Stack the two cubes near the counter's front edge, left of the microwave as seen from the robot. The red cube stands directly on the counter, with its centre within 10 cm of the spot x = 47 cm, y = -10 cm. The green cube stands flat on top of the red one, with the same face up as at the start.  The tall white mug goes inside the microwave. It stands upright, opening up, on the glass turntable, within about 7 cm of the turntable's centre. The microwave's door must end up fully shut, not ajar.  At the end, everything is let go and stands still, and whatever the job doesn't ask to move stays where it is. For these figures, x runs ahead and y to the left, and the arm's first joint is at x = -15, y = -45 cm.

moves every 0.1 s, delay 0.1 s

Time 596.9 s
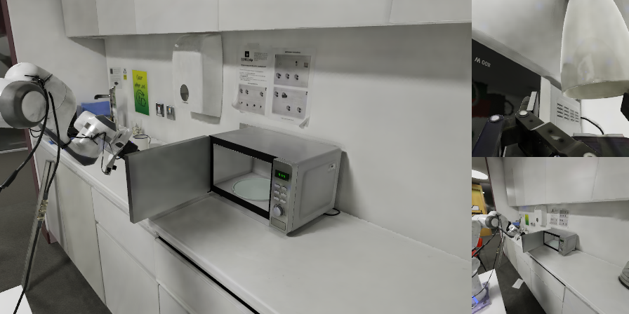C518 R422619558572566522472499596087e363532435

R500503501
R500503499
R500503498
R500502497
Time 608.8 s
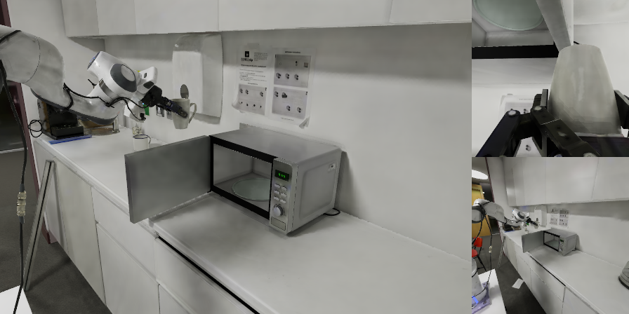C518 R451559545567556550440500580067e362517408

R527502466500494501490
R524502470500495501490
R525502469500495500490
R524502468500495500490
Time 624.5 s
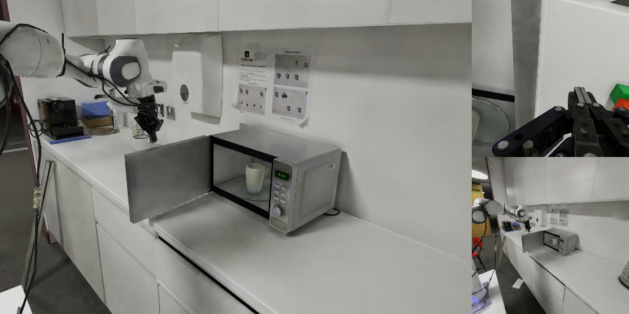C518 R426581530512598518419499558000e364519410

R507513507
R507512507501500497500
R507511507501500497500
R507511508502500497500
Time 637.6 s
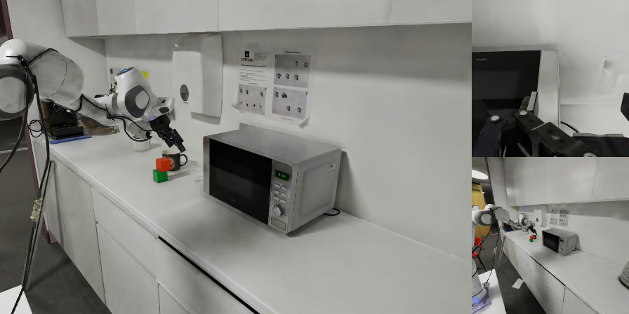C518 R444594548540585534436499577087e369524419

R479508531
R478508532501501498500
R475509535
R480507528
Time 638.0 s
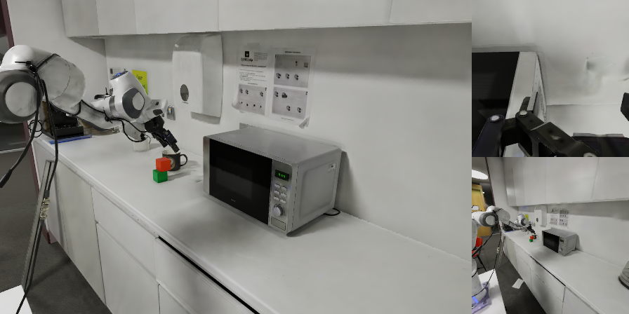C518 R436597557541584536435499576087e369526424

R479508529500501498500
R479508530
R476508533
R481507527
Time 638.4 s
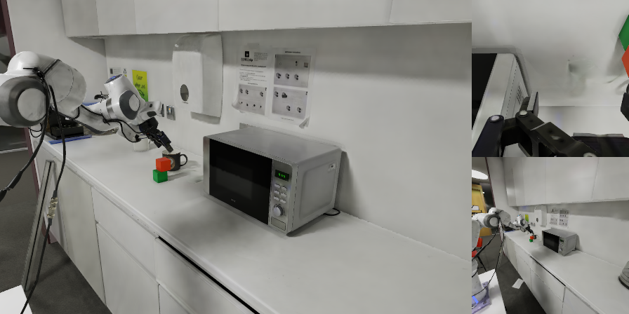C518 R430599565541584537434499575087e369529429

R480507529
R480508531500502498500
R477508535
R482507529
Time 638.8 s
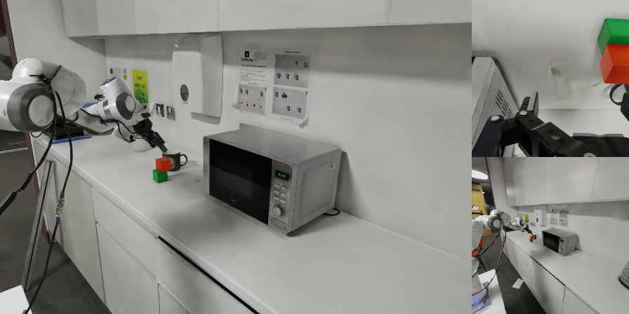C518 R422602573540584537434499575087e368534435

R482508531501502498500
R483509532501502498500
R482510534501502497500
R486509529500502497500
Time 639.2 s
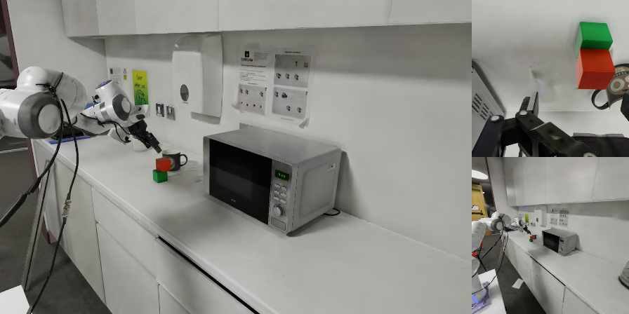C518 R414606583540583538433499574087e367540442

R494512526500502498500
R502514521501503498500
R508514518501503498500
R510513515501503498500
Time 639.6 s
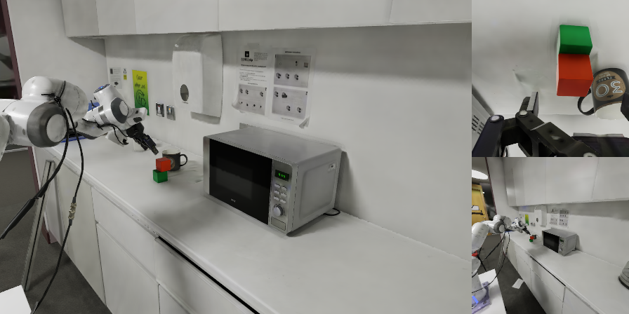C518 R409610590540583538432499573087e366547448

R508510513501503498500
R506506511501503498500
R505504510500502498500
R504504509500502498500
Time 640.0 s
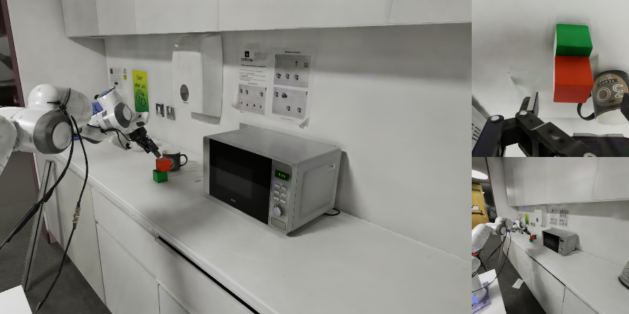C518 R411615594540583538433499574087e367552452

R505504508500502498500
R505505507500502498500
R505503505500502498500
R505500503500502498500
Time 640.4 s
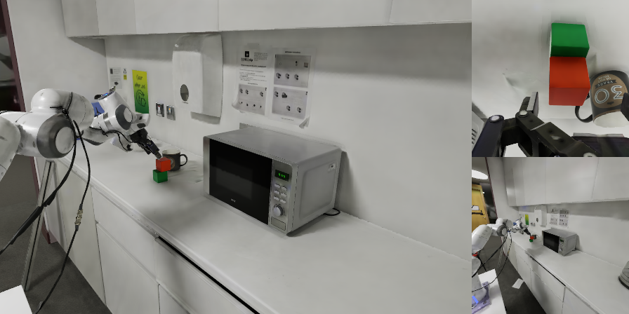C518 R411617596540583539433498574087e367555453

R504498501500502498500
R504496500499502498500
R504496499499502498500
R503497500
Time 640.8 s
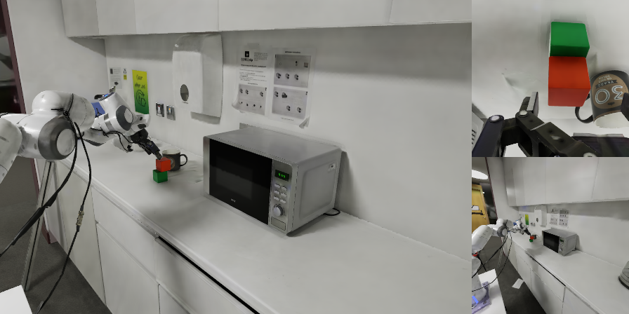C518 R412617596541583538433499574087e367557454

hold
hold
hold
hold
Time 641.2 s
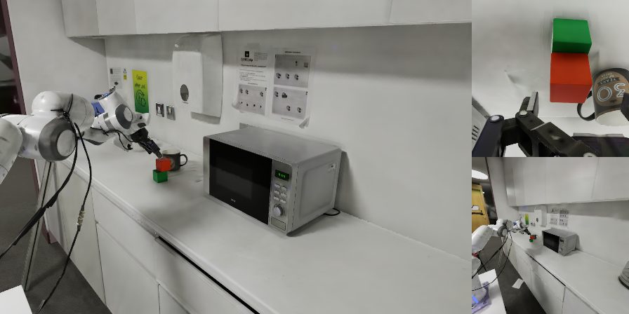C518 R412616597543582538434500575087e367557455

hold
hold
hold
R507513501500501500500
R514526504
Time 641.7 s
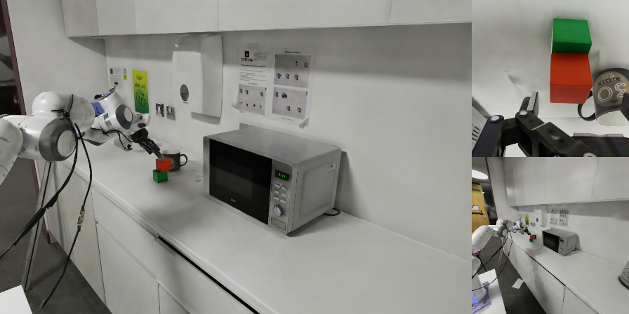C518 R412617597543582537434500575087e367558455

R514526504
R516529510501501500500
R515526514
R512518514
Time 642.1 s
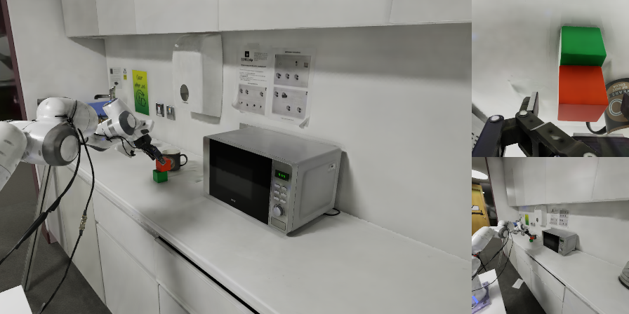C518 R416624597544583535436502577087e368562457

R509511512
R505504509
R503499507
R502497505
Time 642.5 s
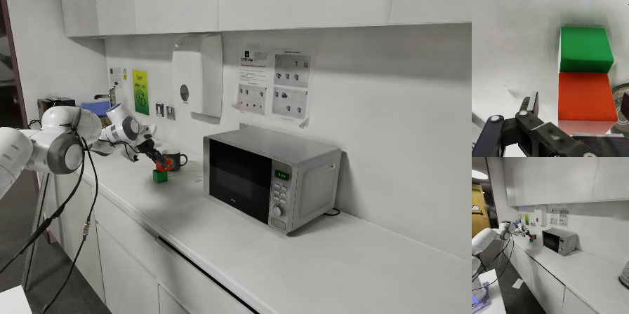C518 R418629599544582535436501577087e368568459

R502498504501498500460
R501500503501498501460
R501501502501498501460
R501501502500498501460
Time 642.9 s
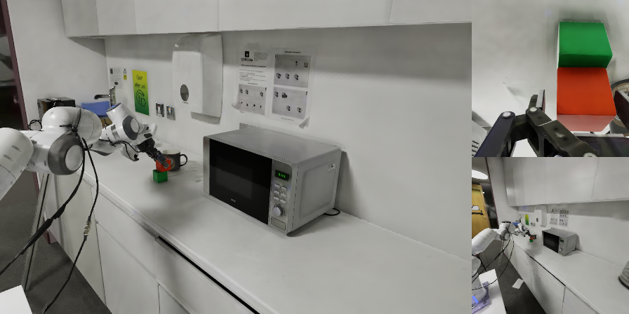C518 R418628599545582536436501577069e368569459

R501501502500498501460
R500500501500498501460
R500501501501499501460
R499501500501499501460
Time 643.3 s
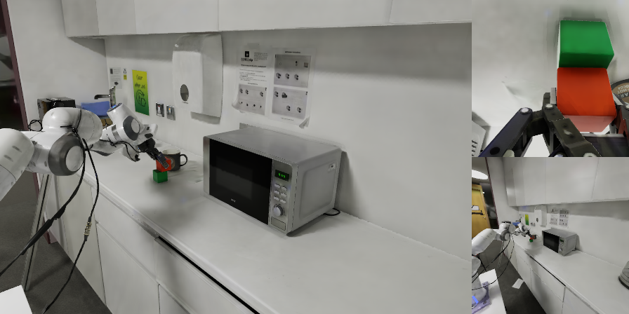C518 R419628600544582536436501577050e369569459

R499501500500500501460
R498501499
R498501498
R498501498
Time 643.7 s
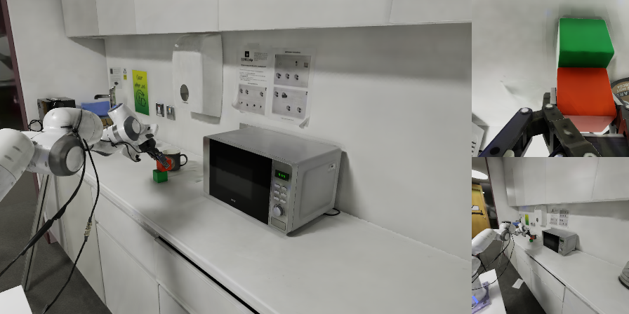C518 R419628600544582537435500576050e369569459

R498501498
R498483498
R498466498
R499466498
R501472496
R501483496
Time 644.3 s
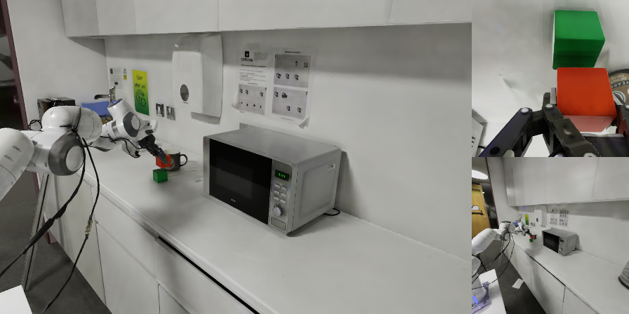C518 R418624601543582538435499576050e369569459

R501492495
R501495495
R502495496
R501495496
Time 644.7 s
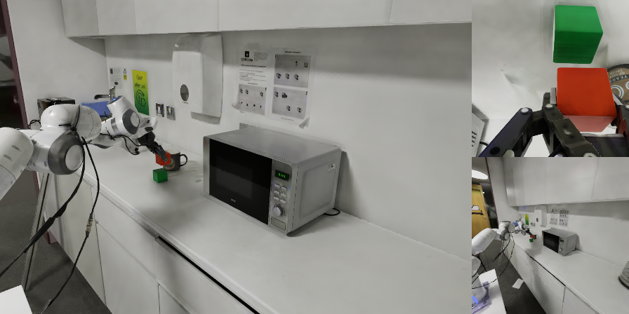C518 R418621601543582538435499576050e369568459

R501494498
R500496498
R500497499
hold
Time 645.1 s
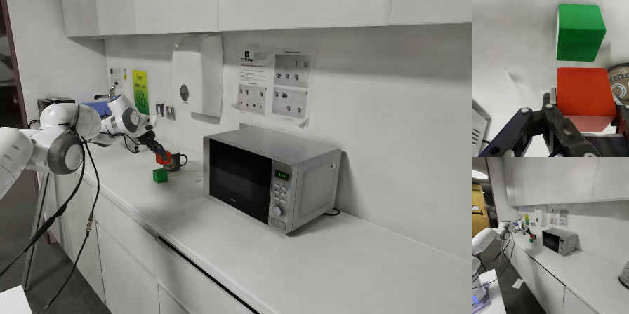C518 R419619600543582537435500576050e368568459

hold
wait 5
R496504487
R492508474
R487510462
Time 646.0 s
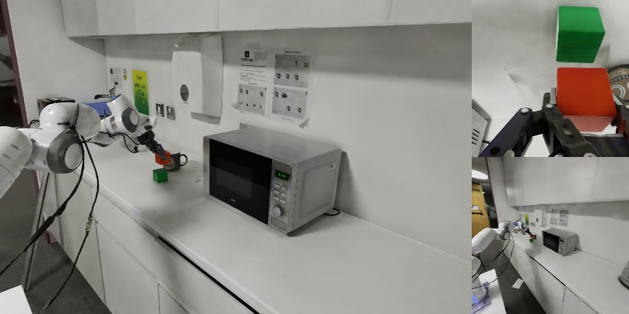C518 R418620600543583536435500576050e368567459

R486510452
R484510444
R487507452
R486507450
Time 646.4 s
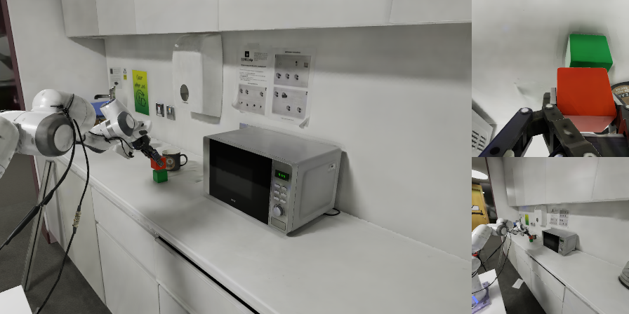C518 R414624590543583536435502576050e367553452

R485508450
R483510447
R485507457503501500490
R483507457503500500490
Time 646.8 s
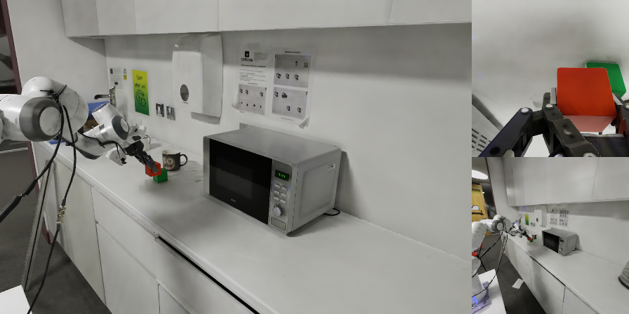C518 R411627578544583535435502576050e365542444

R482507456503500501490
R480509453503500501490
R484506462504501501490
R485510466504501501490
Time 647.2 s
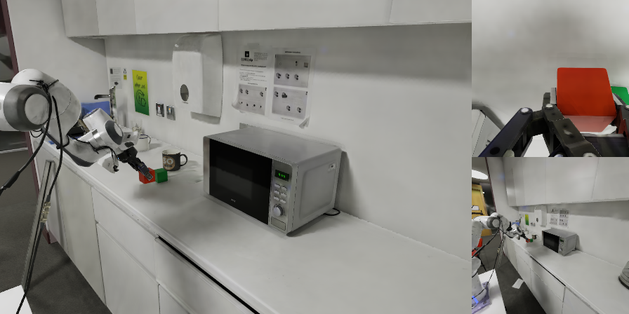C518 R407630567544583535435503576050e363534438

R487513473504501501490
R488515477504500501490
R489515481504500501490
R490512485504500501490
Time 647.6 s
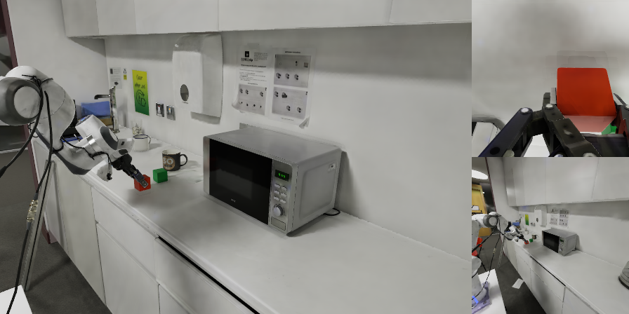C518 R405635558544583535435503576050e361531434

R490508489504500501490
R491504493504500501490
R492503496504500501490
R493503499504500501490
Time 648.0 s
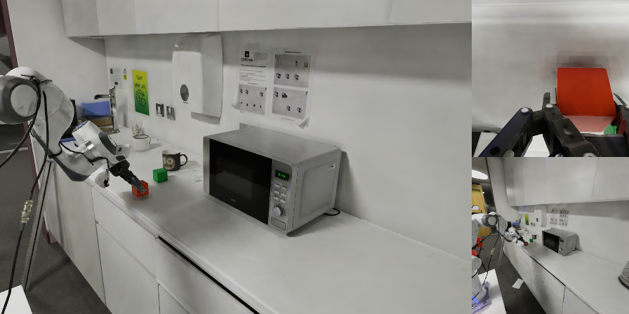C518 R404639554545583534435503576050e360530433

R494505500504500502490
R494506501504500502490
R495505502504500501490
R495504503504500501490
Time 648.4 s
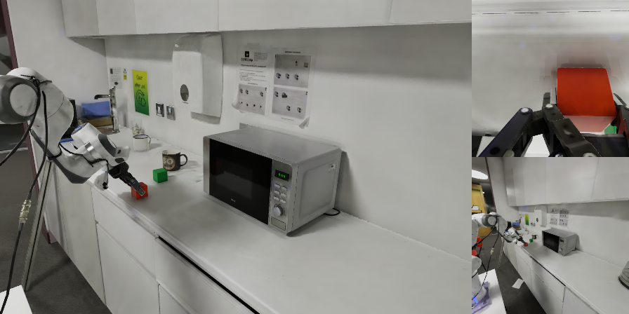C518 R403640553544583535435503576050e360530433

R495503504503500501490
R495503504503500502490
R495503504503500502490
R495503504503500502490
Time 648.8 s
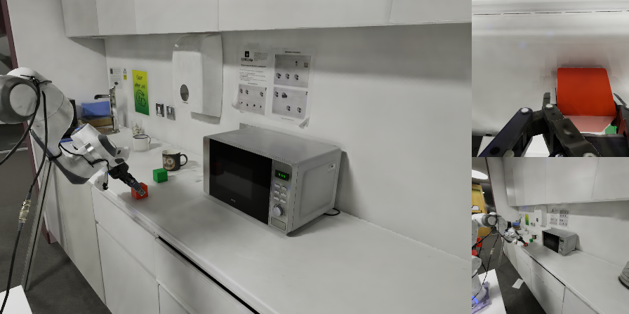C518 R403640553545582535436503576050e360530433

R495502503503499501490
R497502503
R498502502
R499502501
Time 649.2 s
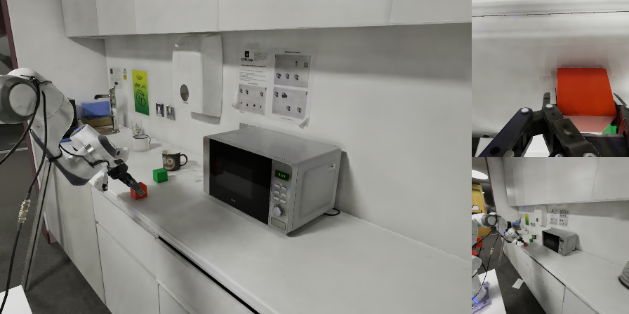C518 R402641554544582537435500576050e360530433

R499502501
R499502500
R499502500
R500502500
R500502500
R500502500
R500502500
R500502500
R500502500499500501522
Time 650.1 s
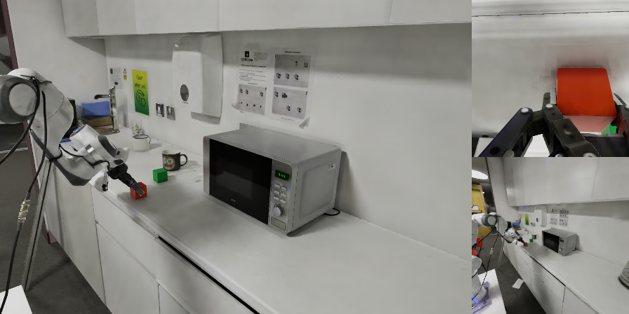C518 R402641554544582538435500576050e360530433

R500502500499500501522
R500502500499500501522
R500500501500500500516
R500495502500501500507
